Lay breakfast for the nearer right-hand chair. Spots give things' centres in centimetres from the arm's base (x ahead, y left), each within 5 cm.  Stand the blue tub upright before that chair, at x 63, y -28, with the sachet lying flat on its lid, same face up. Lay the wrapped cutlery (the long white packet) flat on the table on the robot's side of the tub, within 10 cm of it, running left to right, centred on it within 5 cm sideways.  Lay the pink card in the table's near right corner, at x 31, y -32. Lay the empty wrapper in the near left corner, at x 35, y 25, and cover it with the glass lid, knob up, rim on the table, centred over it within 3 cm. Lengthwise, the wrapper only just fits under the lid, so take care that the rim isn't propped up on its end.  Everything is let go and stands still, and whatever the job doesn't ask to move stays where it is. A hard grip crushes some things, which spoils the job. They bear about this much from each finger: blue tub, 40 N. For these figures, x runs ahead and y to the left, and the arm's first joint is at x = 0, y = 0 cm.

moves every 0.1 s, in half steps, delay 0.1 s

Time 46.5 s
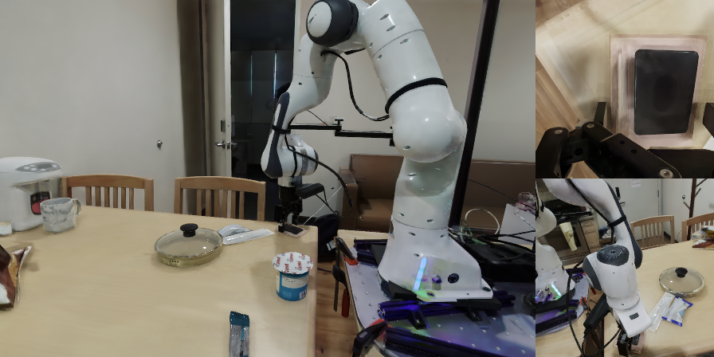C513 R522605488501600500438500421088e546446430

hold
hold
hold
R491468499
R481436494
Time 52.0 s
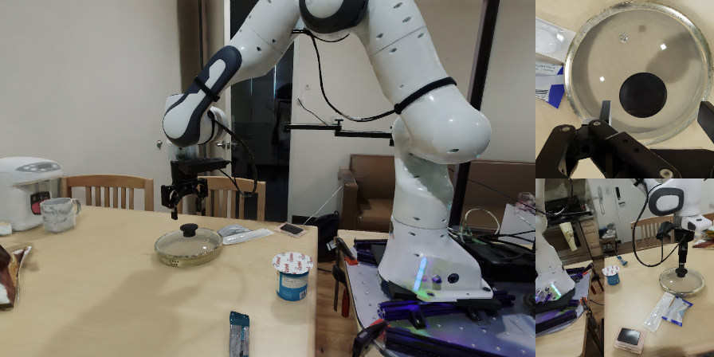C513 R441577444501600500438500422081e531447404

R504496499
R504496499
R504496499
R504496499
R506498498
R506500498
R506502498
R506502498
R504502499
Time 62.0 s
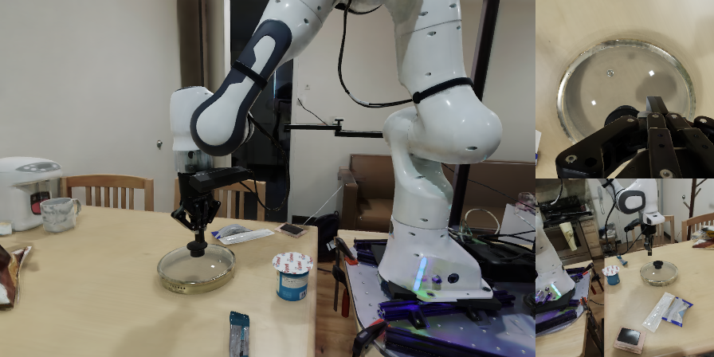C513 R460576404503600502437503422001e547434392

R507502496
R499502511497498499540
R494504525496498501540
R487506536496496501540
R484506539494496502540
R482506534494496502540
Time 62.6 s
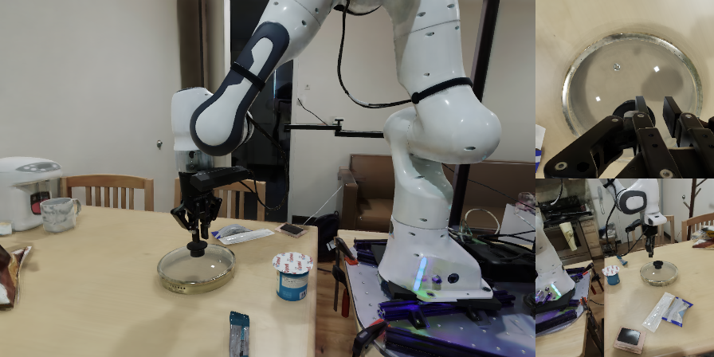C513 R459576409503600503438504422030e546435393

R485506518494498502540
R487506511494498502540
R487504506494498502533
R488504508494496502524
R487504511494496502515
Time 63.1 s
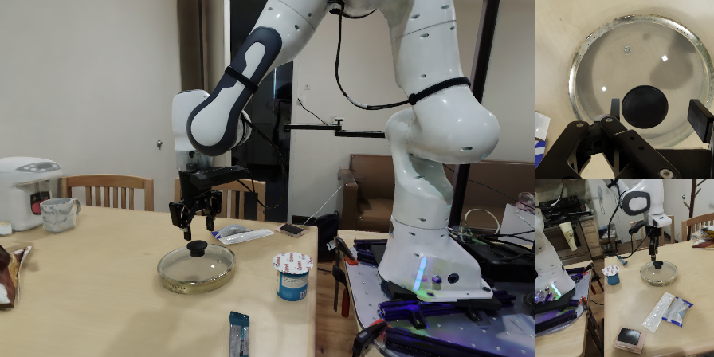C513 R458577413502600502438503422075e544436394

R490504508494498502506
R489504506494498502500
R491504505494498502500
R492502503494498502500
R494502500494498502500
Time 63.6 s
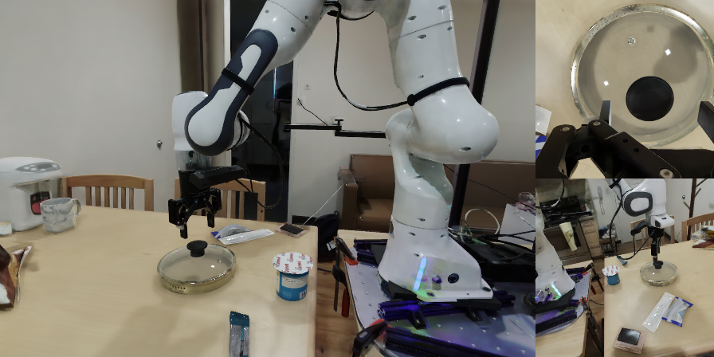C513 R456577416502600502438502421081e543437395

R494502496494498502500
R496502493494498502500
R497500492494498502500
R497500492494498502500
R496500495
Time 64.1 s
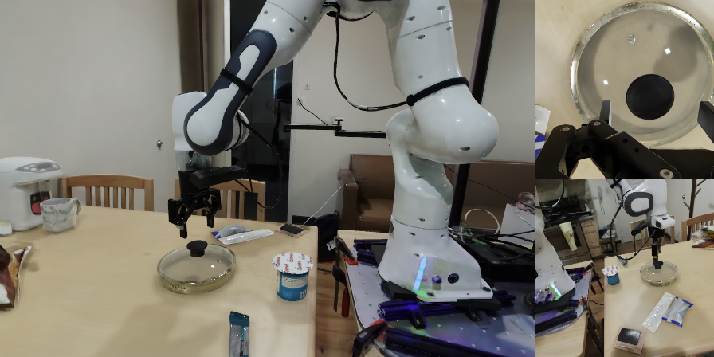C513 R456578416501600500438501421081e543437395

hold
hold
hold
hold
hold
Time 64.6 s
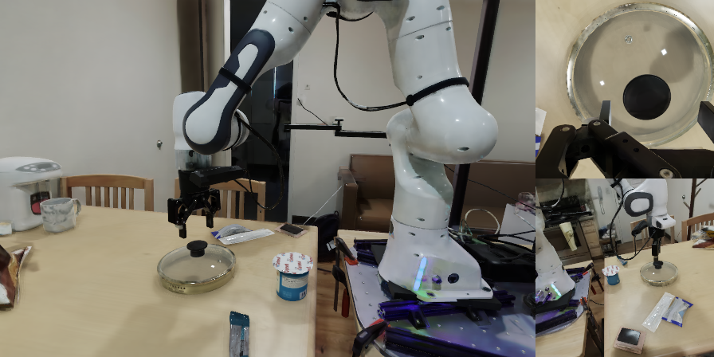C513 R456578415501600499439500421081e542437396

R499522503
R495540504
R494550506503502501500
R490542508
R489538506
R491532503
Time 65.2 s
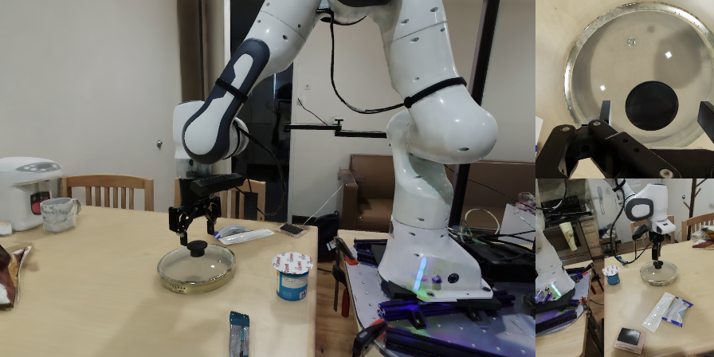C513 R456584416502600499439501421081e538440396

R491528503
R492524503
R492522503
R492522503
R492522503
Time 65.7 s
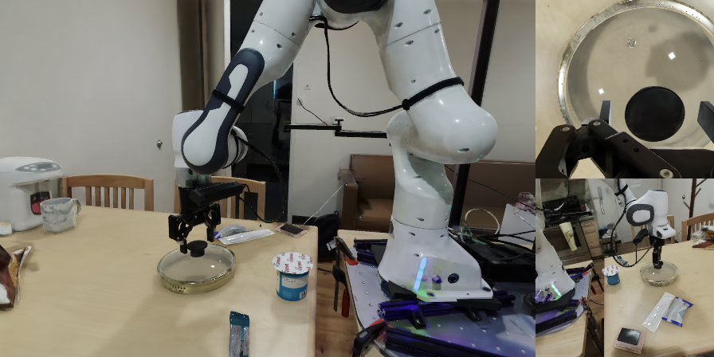C513 R456589416502600499438501421081e535442396

R493518504
R493512504
R493506504
R492502503
R494500502
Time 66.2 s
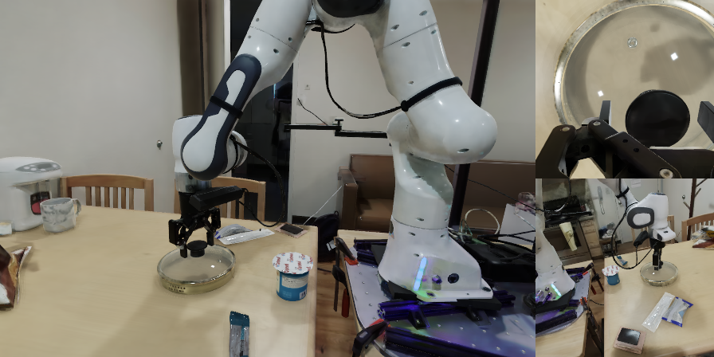C513 R455591416502600500438501421081e534443396

R496500501
hold
hold
hold
hold
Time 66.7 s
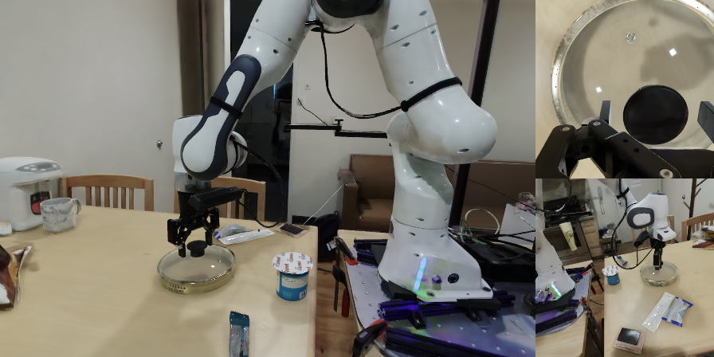C513 R454591416500600500438500421081e533443396

hold
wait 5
R502500499500500500460
R502498499500500500460
R502498499500500500460
R500498500500500500460
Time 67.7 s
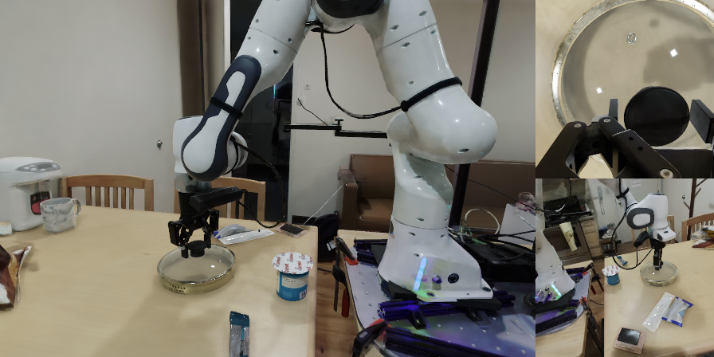C513 R455591416501600500438500421059e533443396

R500498500500500500460
R500498500500500500460
R500498500500500500460
R500498500500500500460
R500492500
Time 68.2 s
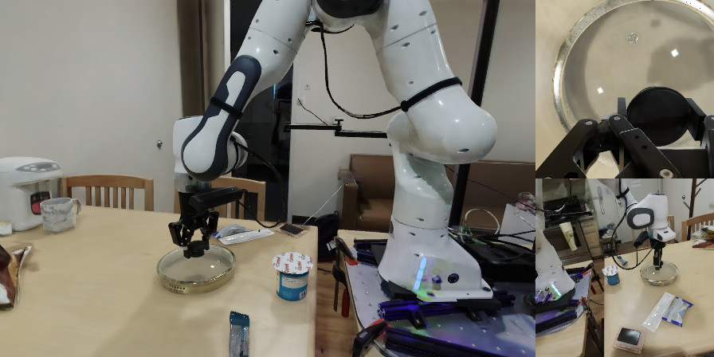C513 R455591416500600500438500421055e534443396

R500486500
R500478500
R500472500
R500472500
R500472500
R502474499
R502474499
R504478499
R506484500
R507490502
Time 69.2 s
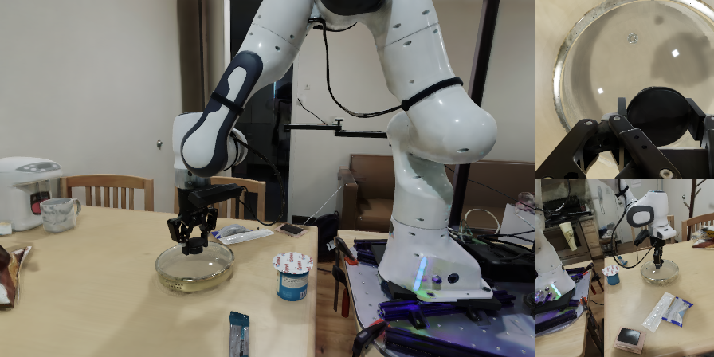C513 R454588416500600499438499421055e535442396

R505498503
R503502503
R501504502
R498504501
R497504499
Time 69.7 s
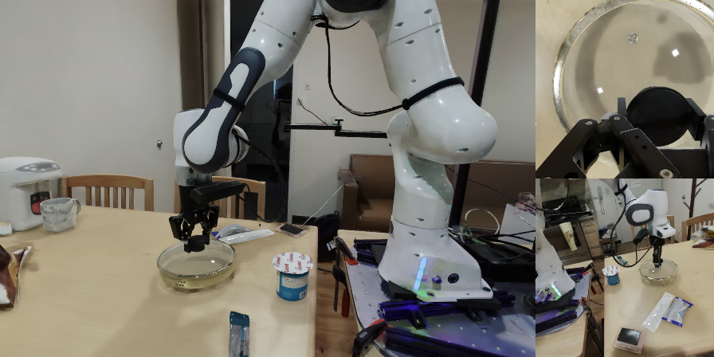C513 R455587416501600500439500421055e536441396

R496504499
R496504499
R496504501
R496504501
R496504501
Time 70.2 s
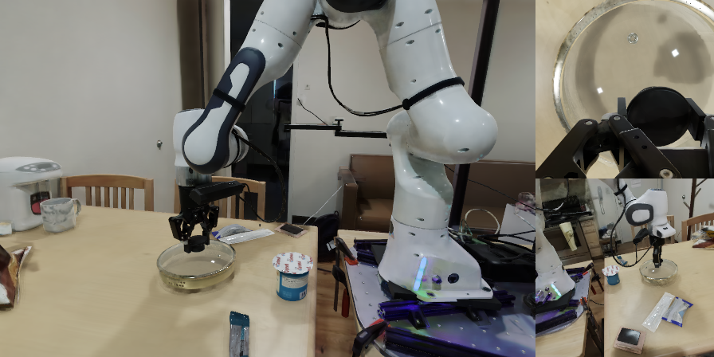C513 R455587416501600500438500421055e536441396

R496504501
R496504501
R496504501
R496502501
R496502501
R496500501
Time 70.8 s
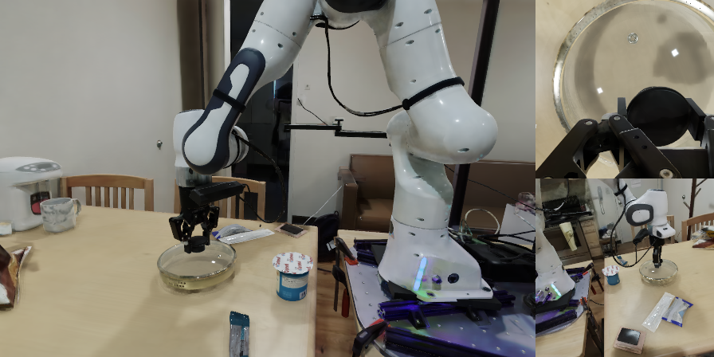C513 R455588416501600500438500421055e536441396

R494500502
R494500502
R496500501
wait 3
R501472497
R503446495
R516434472
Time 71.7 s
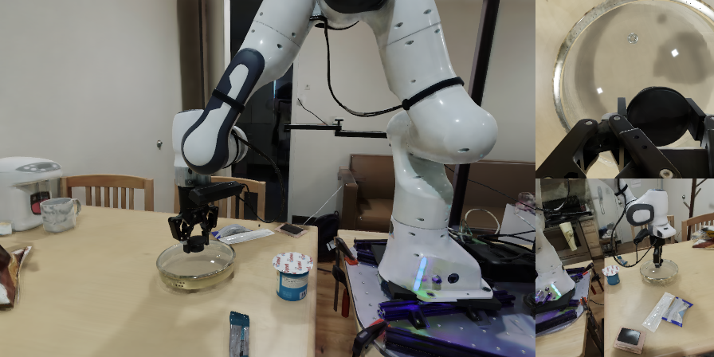C513 R454587417500600501438501421055e537441395

R533428447
R552440421
R568458408
R574472412
R576480413
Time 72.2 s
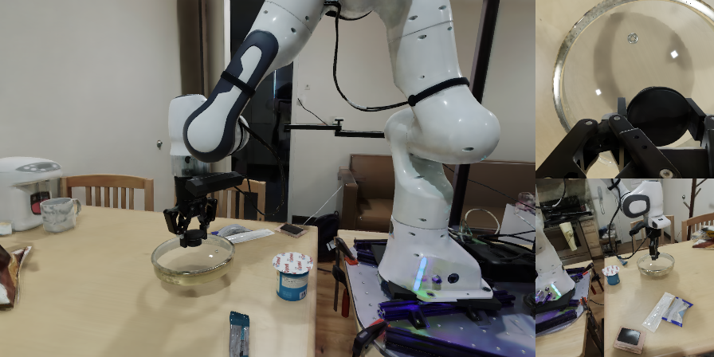C513 R457579405501600501438501421055e543437392

R574482414
R568482420
R565480417
R564480415497500505490
R561480418497500505490
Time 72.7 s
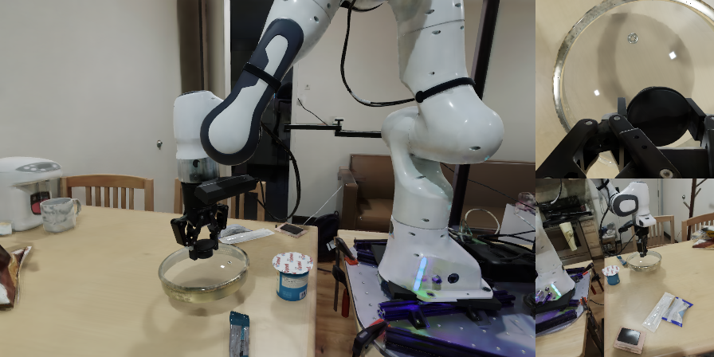C513 R467579390503600501438503421055e550433389

R562482416497500505490
R562482416498500507490
R560482421498500507490
R561482418497500505490
R561480418
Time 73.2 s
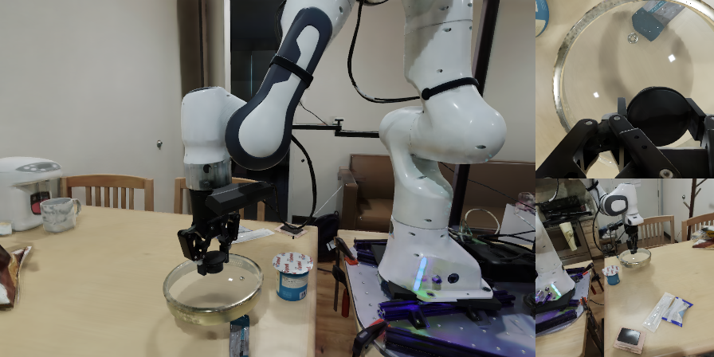C513 R476578375502600501438503421055e555431387

R557480424
R558480421497500505490
R557482426497500505490
R553484432497500505490
R544484449497500505490
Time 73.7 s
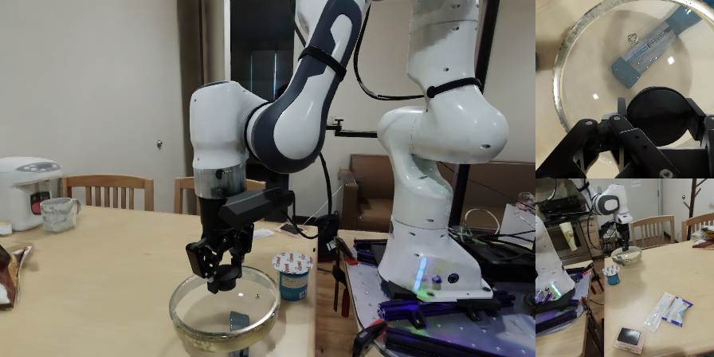C513 R484577360503600501438503421055e559429385

R537490460497500505490
R532496468497500505490
R529500473497500505490
R526502477
R523502480
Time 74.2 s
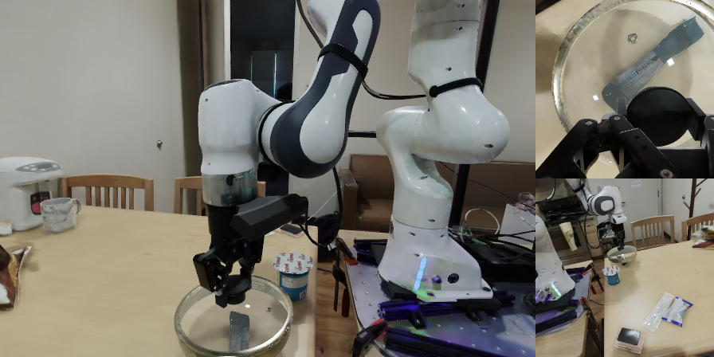C513 R488578354502600501438502421055e561429383

R521502480
R519504481
R519504481
R519506481
R515504487
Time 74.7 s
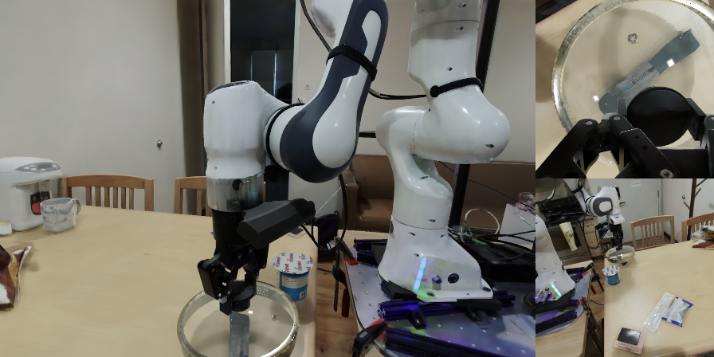C513 R490579351502600501438502421055e561429383

R512504492
R509502495
R509502495
R509500495
R509500495
R508500497
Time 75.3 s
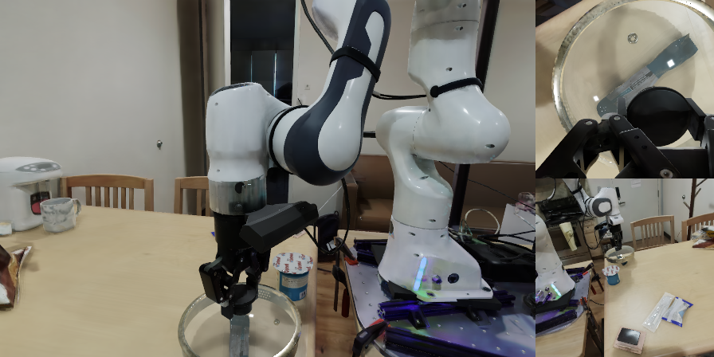C513 R491579350501600500438501421055e561429382

R506498500
R503496503
R501494504
R499494504
R499494504
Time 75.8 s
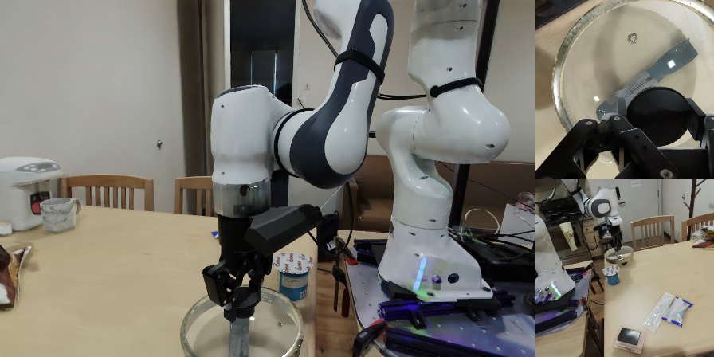C513 R491580349501600500438500421055e561429382

R499494503
R501494502
hold
hold
hold
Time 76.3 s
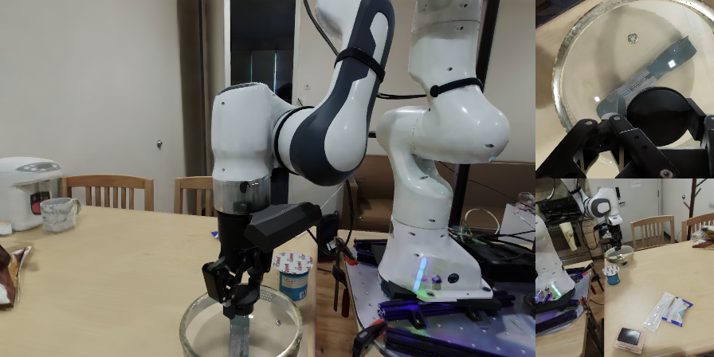C513 R491579349500600500438500422055e562429383

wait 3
R494502502
R488504502
R488512502
R487522500
R489530499
R489536497
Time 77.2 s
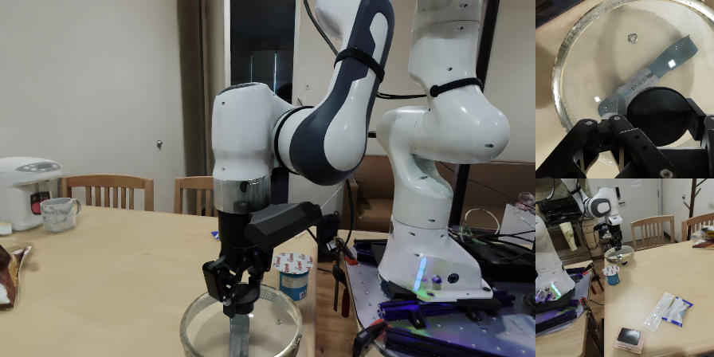C513 R491580350500600500438500422055e561429383

R486542496
R486544496
R486544496
R484544495
R484540495
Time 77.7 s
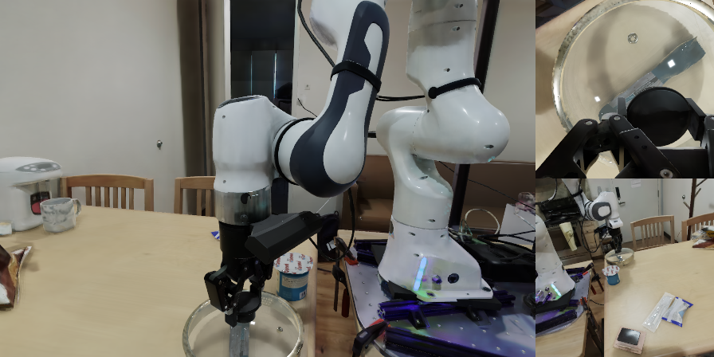C513 R492584350501600500438500422055e558430381

R484538495
R482534496
R481534494
R481534494
R482534496
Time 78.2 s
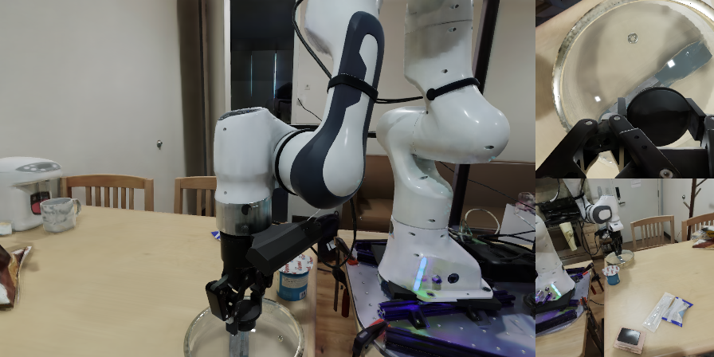C513 R492588350501600500438500422055e555432380

R482528496
R482524496
R482520496
R482516496
R484516495
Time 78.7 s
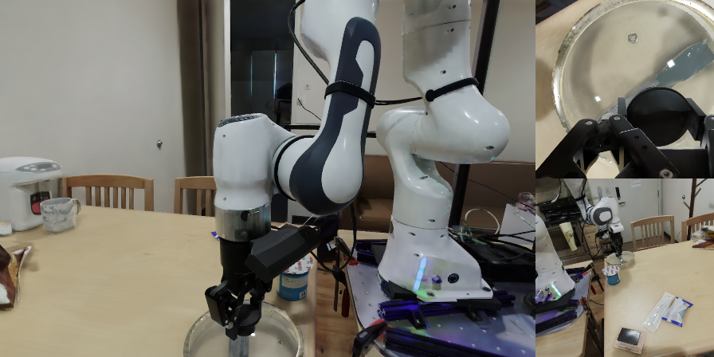C513 R492590350501600500438500422055e552433379

R484516495
R486516496
R489512499
R494508500
R497502503
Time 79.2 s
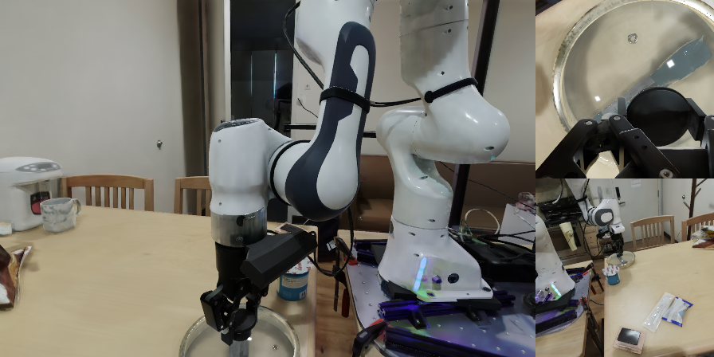C513 R490591349500600500438500422055e551434378

hold
R501502504
R501502504
R501502504500500500520
R501500504500500500520
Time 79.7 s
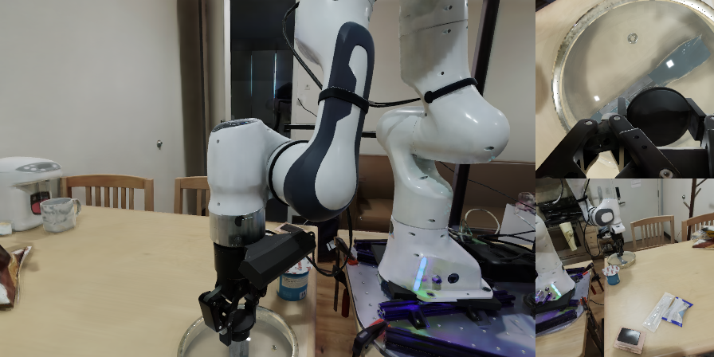C513 R489591349500600500438500421055e550434378

R501500504500500500520
R503502503500500500513
R504502501
R506502498
R506500498
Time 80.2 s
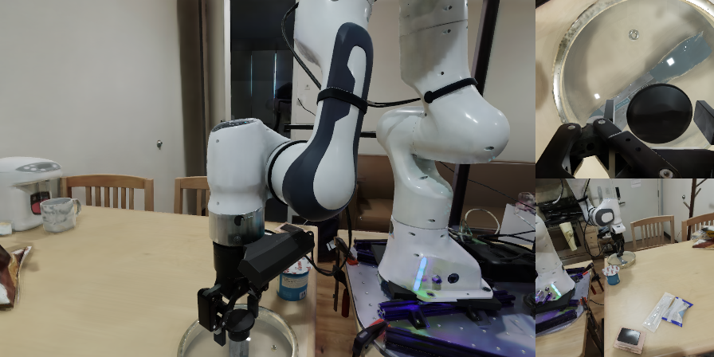C513 R489592350500600500438500421075e551434378

R506500498
R506500498
R506500498
R506500498
R504500499
R504498499
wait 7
R501466504
R503434508
R510420530494500489500
R520416554487500479500
R525432576479500469500
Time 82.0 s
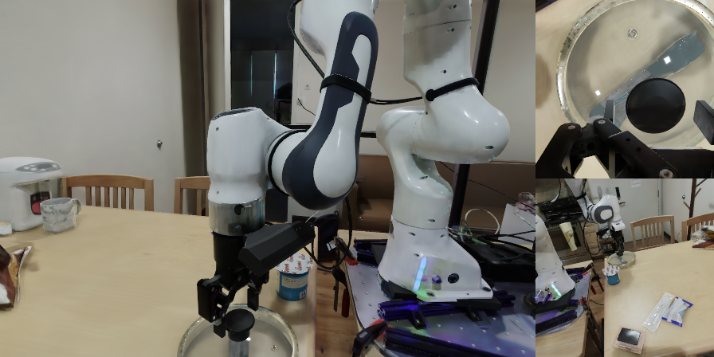C513 R490585351503600498438500421075e555432381

R525450587474500467500
R525470588471498465513
R522482583471498463513
R515490577471498463511
R510492575469500464500
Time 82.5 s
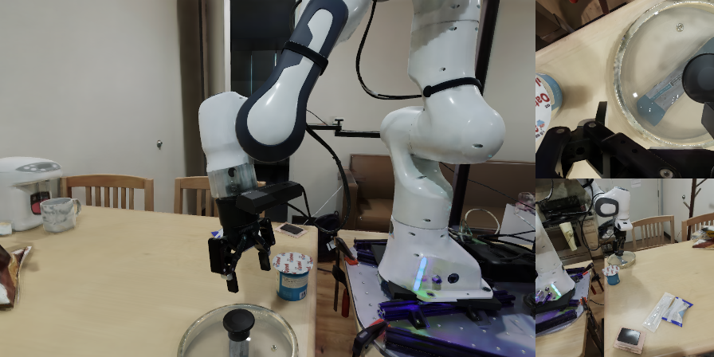C513 R496578368523596483438501421088e559429388

R506496574468500462500
R504502575468500462500
R502504575468500462500
R500508576468500462500
R498510577468500462500
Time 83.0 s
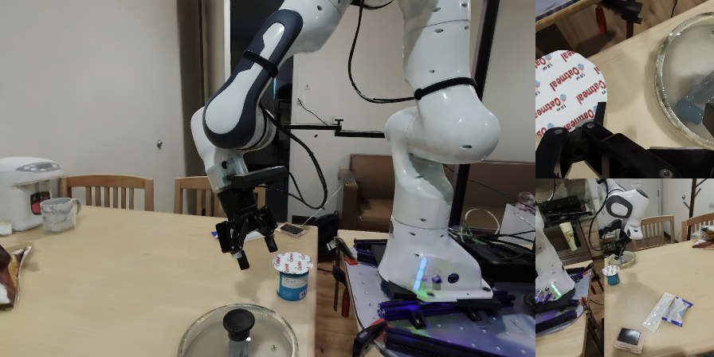C513 R500577383542585468439501421088e551433394

R496512577466500461500
R497518579466500461500
R498524581468500460500
R493524559476500472500
R493528555478500473500
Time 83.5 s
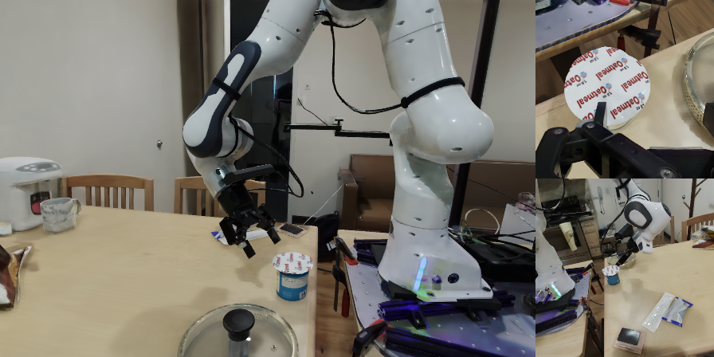C513 R503578396558567454438499422088e537441400

R494526551481498475500
R496522550481498475500
R493518542485498480500
R494520540485498482500
R495520535488498483500
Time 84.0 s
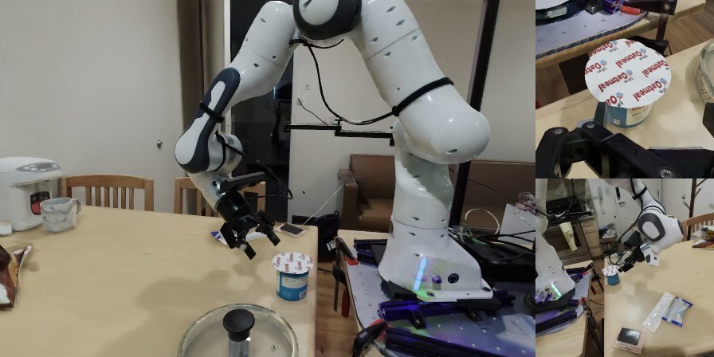C513 R503582402564556448437499422088e527451405

R497518535489496485500
R498518532489496487500
R498518532489498487500
R498516530489498487500
R498516530491498486500
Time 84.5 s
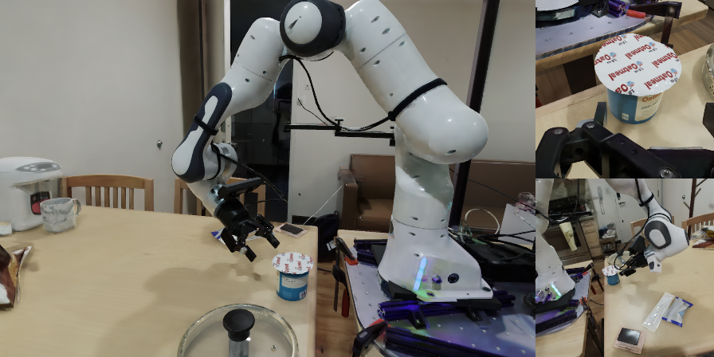C513 R504585405568549445438499422088e522457408

R499512528492498488500
R498510524492498490500
R498506520496498493500
R497502516496498493500
R499500515496498495500
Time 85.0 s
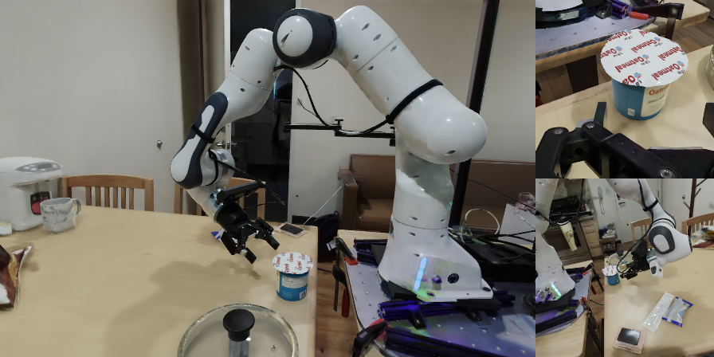C513 R504587406569546444438499422088e519461410

R499498515496498495500
R499500515496498495500
R498502513
R499504509
R499504504
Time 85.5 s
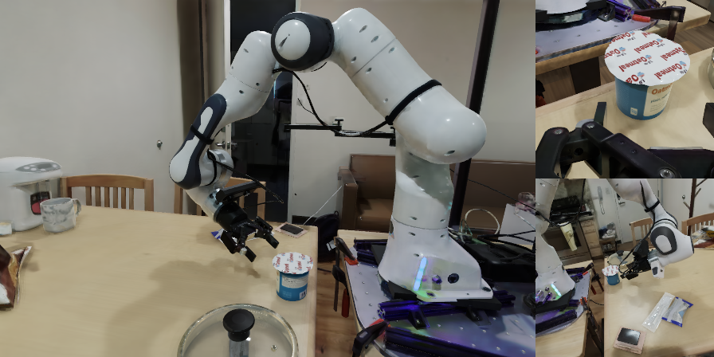C513 R503586408570544444438499421088e519462411

hold
hold
R499496498
R499496498
R501496497
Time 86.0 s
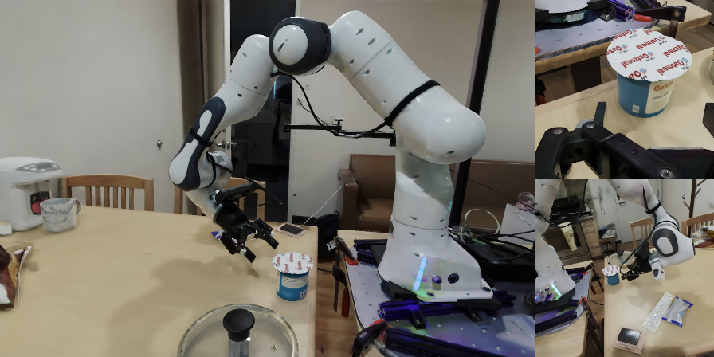C513 R503587408571544444438499421088e518464411

R501496497
R501496497
R501496497
R501496497
R501496497
R501496497
R501496497
R501498497
hold
R503498497
R504500499
R504500499
R520514485
R537528471
R547544459
R547554457
R533546466
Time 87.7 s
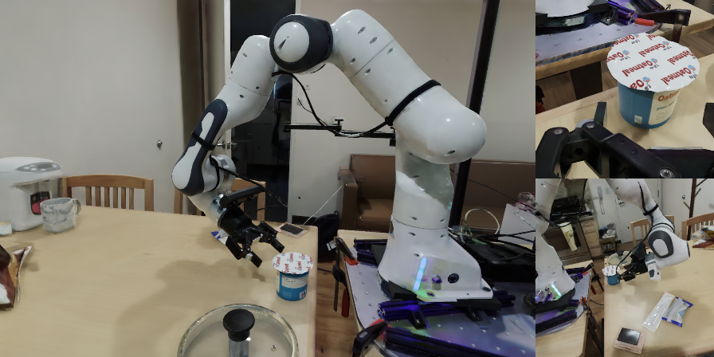C513 R509590404573542445439501420088e518463410

R528536470502504506500
R521528474500506506500
R519524475501506508500
R515522476501506508500
R509518478501506508500
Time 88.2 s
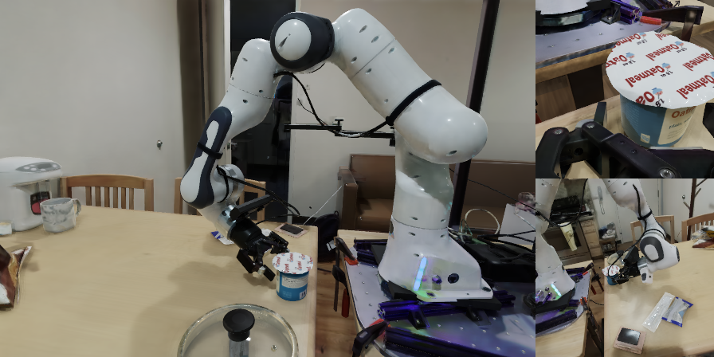C513 R516594400573541446440501420088e518463409

R506516479500506506500
R504516482502506506500
R502516482503506508500
R502516482503506508500
R499514485501504508500
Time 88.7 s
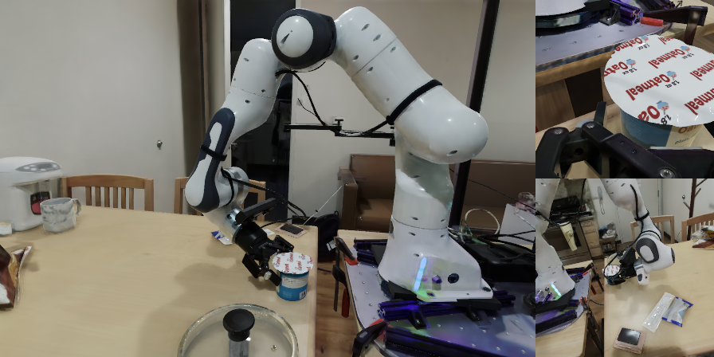C513 R519595397573541446440501420088e518462408

R496512489500504506500
R491512492500504506500
R490512495500506506500
R488512496502506506500
R488512496502506506500
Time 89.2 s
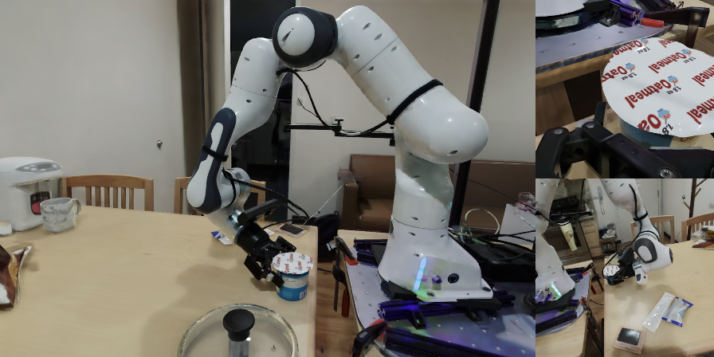C513 R520596396573542445440501420088e519461407

R491510497502504506500
R495506497
hold
hold
hold
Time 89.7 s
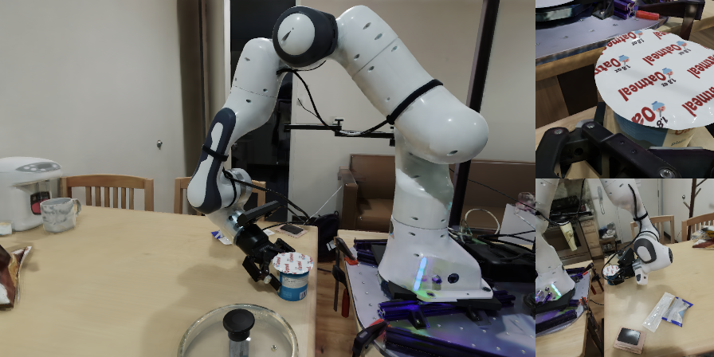C513 R519597396571544444438500421088e519461407

hold
hold
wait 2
R501500502500500500460
R499500503500500500460
R499500503500500500460
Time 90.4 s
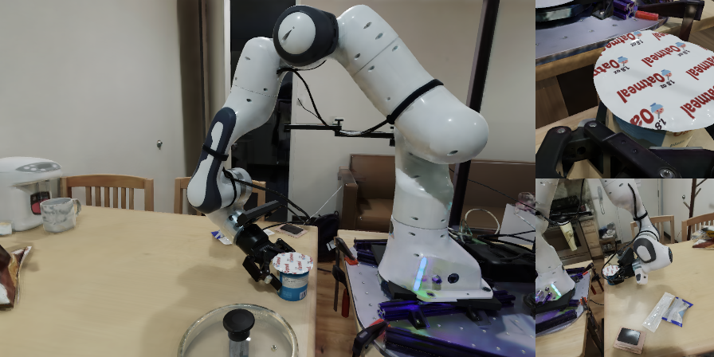C513 R519597395571544444438500421076e519461407

R501500502500500500460
R501500502499500498460
R500500500499500498460
R500500500499500498460
hold
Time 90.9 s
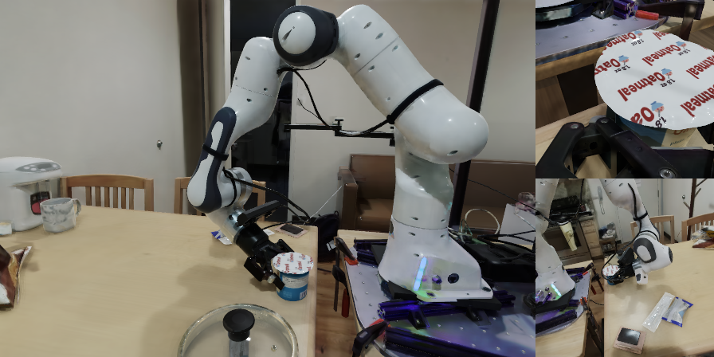C513 R518597396570544444438500421072e519460407

R497472503
R494446508
R477432527499488498490
R461426547499476498490
R448440564500464500490
R440460573501458497490
R438478578501454496490
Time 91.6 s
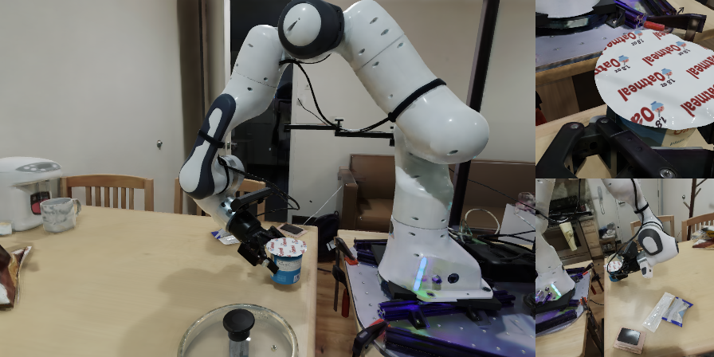C513 R512587403576546453448499415072e520459406

R438490580500454494490
R436502580499452492490
R434508581499452492490
R433510582499452492490
R432510580499454492490
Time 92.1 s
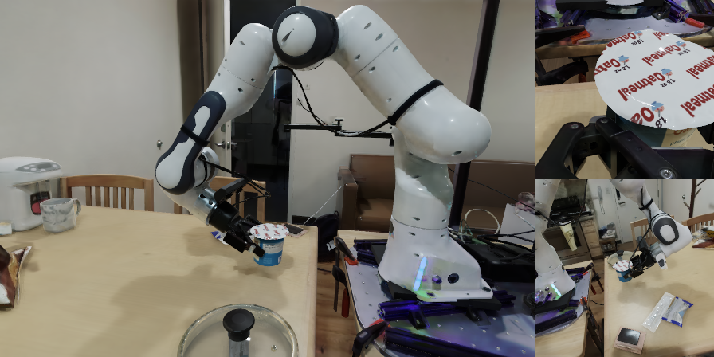C513 R502585416585547477474499403072e516464404

R430508580499454492490
R430506580501454491490
R428506581501454491490
R427506579501454491490
R429506577502454493490
